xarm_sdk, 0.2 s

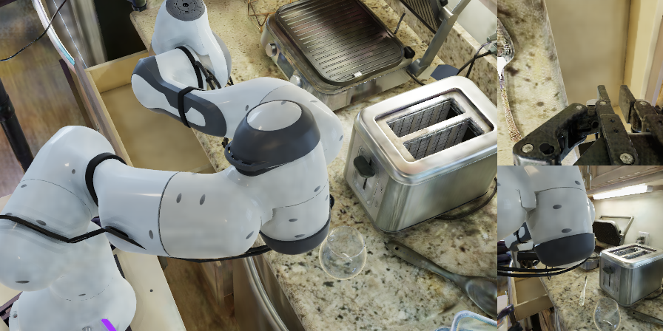R 265 404 43, -14 34 -93, -98 10 18, 17. Camera 47 -547 1052, 25 55 -80, 91 -42 0
arm.set_servo_cartesian([265.2, 404.4, 42.9, 169.0, 18.3, -99.5])
arm.set_gripper_position(168)

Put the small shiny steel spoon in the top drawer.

arm.set_servo_cartesian([301.9, 399.8, 53.0, 172.1, 12.2, -98.9])
arm.set_gripper_position(165)
